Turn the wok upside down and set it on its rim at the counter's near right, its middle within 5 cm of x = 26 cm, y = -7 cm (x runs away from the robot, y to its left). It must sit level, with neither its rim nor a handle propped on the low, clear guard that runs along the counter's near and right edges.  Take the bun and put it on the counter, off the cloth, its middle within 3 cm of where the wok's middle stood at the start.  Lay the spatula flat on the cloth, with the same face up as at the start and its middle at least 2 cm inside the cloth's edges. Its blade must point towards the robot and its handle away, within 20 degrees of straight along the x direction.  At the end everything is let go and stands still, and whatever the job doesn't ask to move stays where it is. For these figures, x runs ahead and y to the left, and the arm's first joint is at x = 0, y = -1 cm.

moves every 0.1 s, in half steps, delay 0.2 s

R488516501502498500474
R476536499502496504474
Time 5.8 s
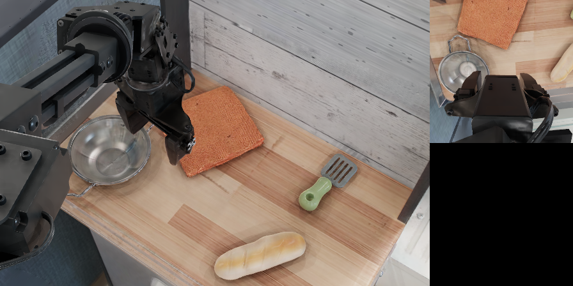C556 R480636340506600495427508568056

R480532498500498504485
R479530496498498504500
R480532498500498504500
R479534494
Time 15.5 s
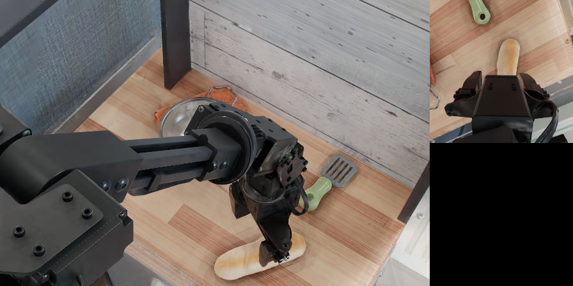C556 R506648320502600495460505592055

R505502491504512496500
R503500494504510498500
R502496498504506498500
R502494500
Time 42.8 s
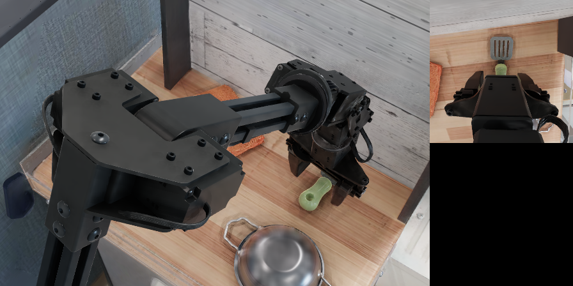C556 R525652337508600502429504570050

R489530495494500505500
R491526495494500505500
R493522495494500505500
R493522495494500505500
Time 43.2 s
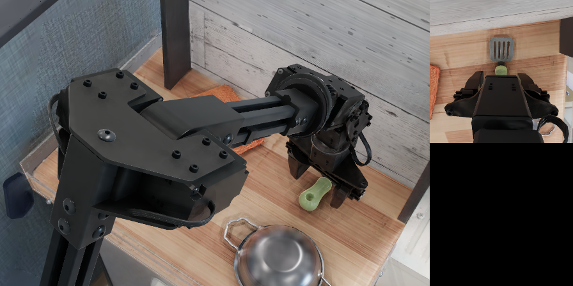C556 R525654337508600502429504570050

R491522495494500505500
R491522495494500505500
R496516496496500504460
R498508498498500502460
R498504500500500500464
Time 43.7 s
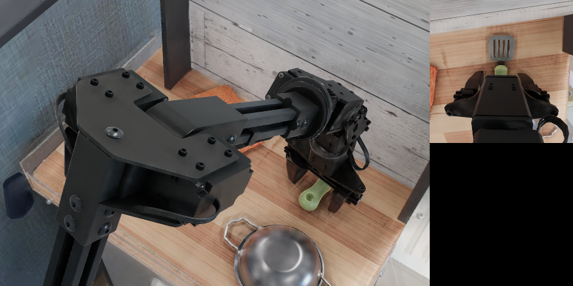C556 R524656337506600500429504570043

R498502500500500500480
R500502500500500500480
R500500500500500500480
hold
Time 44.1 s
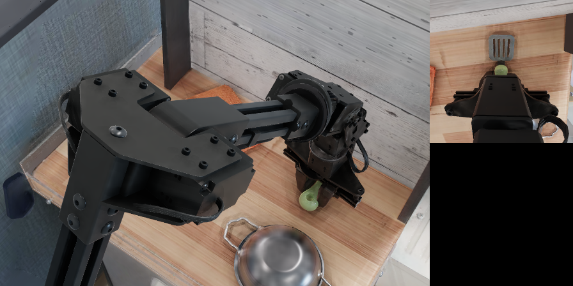C556 R524656336506600500429504570021

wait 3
R500482500
R500462500
R485444508500490500490
R470430519502480500490
R480442520506438495490
R492460515508398495490
R499476506506390497490
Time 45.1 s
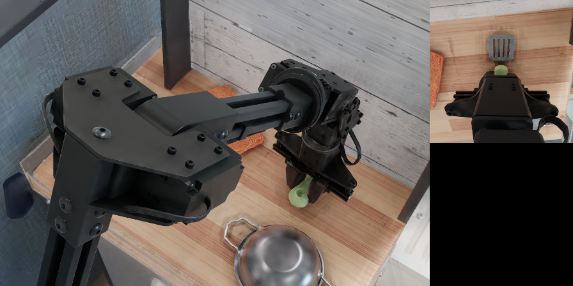C556 R520652336502600497421504561021

R502478504504392498490
R502478504504390498490
R500480504504392500490
R501480506504392500490
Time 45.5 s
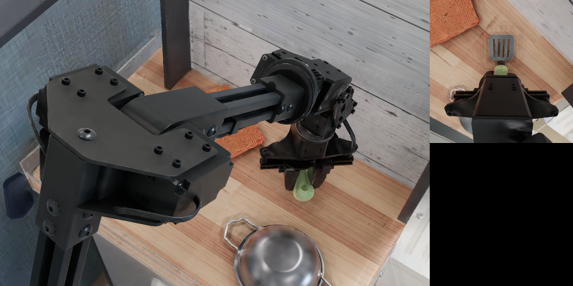C556 R520651336503600500401503484021

R503480506504394498490
R503482506506392497490
R503482506504392500490
R501482506504390498490
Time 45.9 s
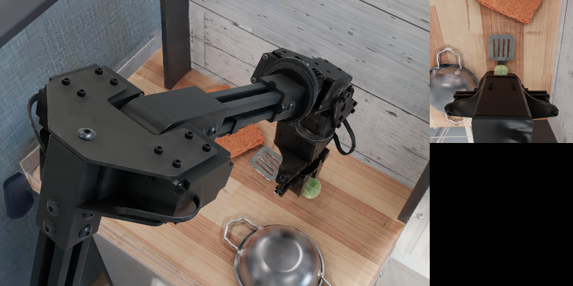C556 R522650336500600501444501417021

R503482506504390498490
R476480519504422498490
R447478532504452498490
R459478527504472498490
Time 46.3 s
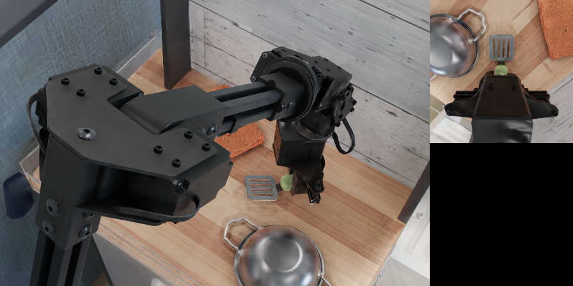C556 R522650338497600501515502401021

R456476535504470496490
R453478544504464496490
R465478532504474498490
R462480540504470498490
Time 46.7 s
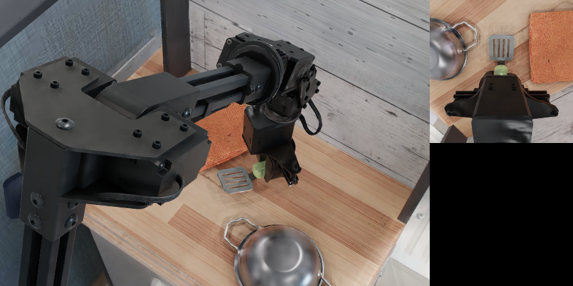C556 R514650343496600500536502407021

R462480555506462497490
R476484539504474498490
R471490546502472498490
R470494552500466498490
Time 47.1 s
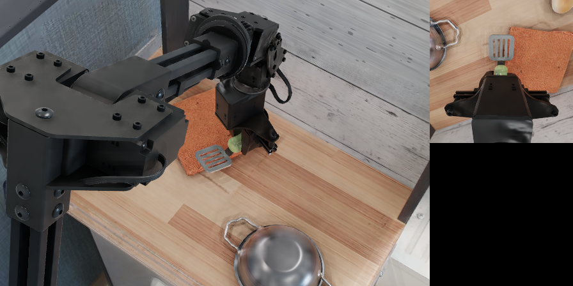C556 R507647352497600503553504415021

R478500539500474498490
R479514529498474498490
R485518526498474498490
R487522524498478500490
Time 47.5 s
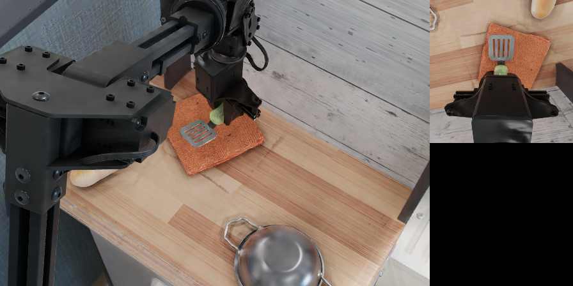C556 R502646361497600504567505426021

R486518520498482500490
R493508513500488498490
R497508506500490498490
R498510502500492498490
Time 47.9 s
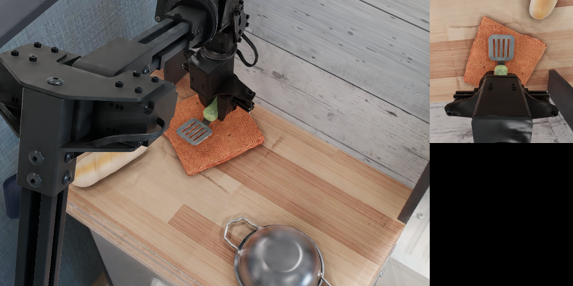C556 R499650365496600503575505434021

R500512502500494498490
R500514502500492498490
R502514502500492498490
R502512502
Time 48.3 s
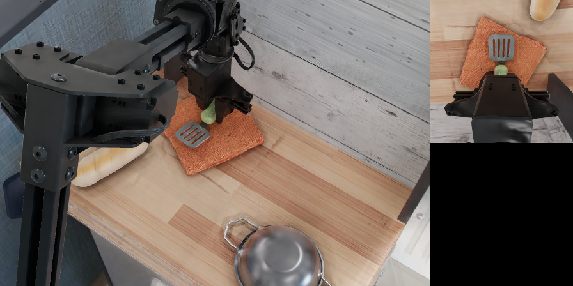C556 R499652365496600502576504436021

R502506500
hold
hold
hold
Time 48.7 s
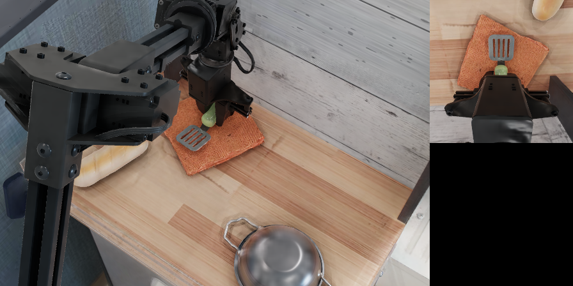C556 R499654365496600502577504436021

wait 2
R500502502500498500518
R500500502500498500518
R500502498498500500515
hold
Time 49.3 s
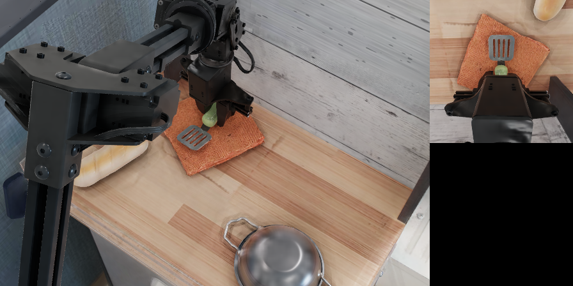C556 R499654365497600502578504438030

hold
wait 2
R500476500
R500454500
R498428498502500500518
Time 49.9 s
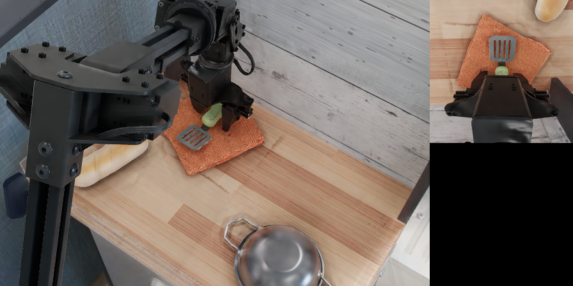C556 R499655365497600501578504438038

R498412498504500500518
R491396489508500497510
R482396480508500497500
R486426483506500497500
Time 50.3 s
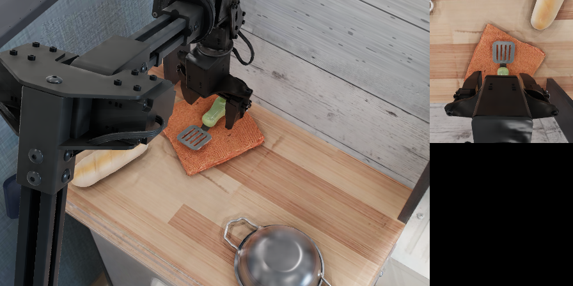C556 R498647363495600498578503438055

R495462494506500497500
R500482496
R500484498
R500482498
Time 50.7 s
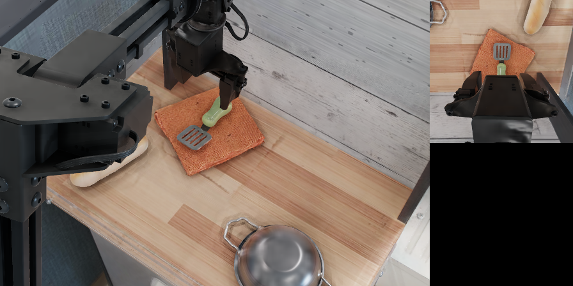C556 R496637361496600500579503439056

R500482498
R500486498
R500492500
R500496500
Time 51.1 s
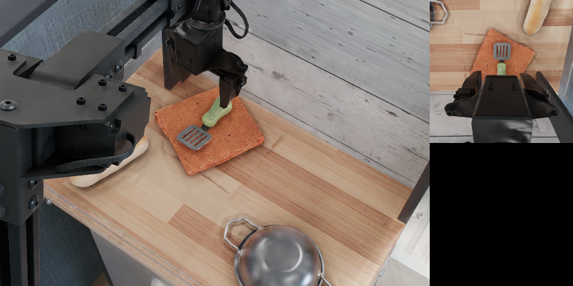C556 R496636361496600501579503439056

hold
hold
hold
hold
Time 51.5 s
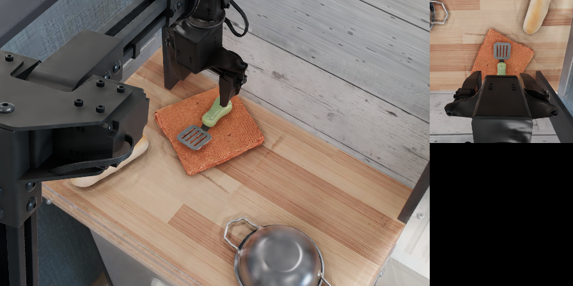C556 R496635361496600501579504439056

hold
hold
hold
hold
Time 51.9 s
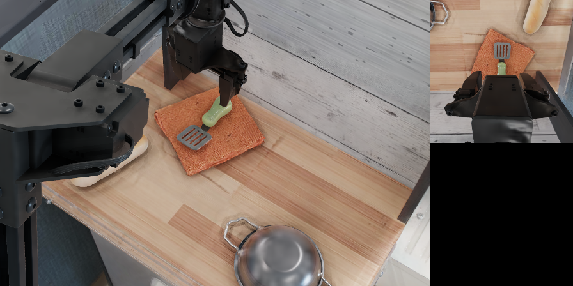C556 R496635361496600501579503439056

hold
hold
hold
hold
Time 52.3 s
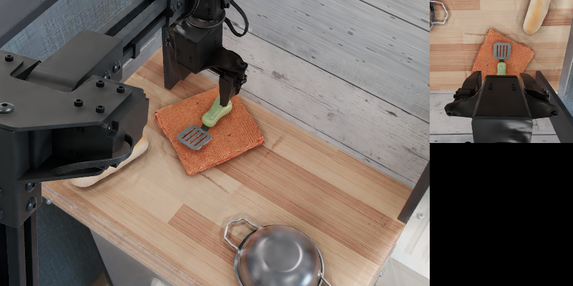C556 R496635361496600501579503439056

done
